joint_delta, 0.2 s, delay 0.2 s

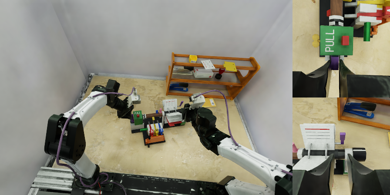R joints 36 72 37 20 17 3, 356 -129 186, 93 26 -26, 27 -96 1, 23. L joints -10 95 72 -50 43 57, 316 161 130, 9 -70 -70, -96 -25 12, 12. Camera -83 53 819, 62 4 -79, 8 -100 2

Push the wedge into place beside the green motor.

R495507500532503498501 L500500500500500500488
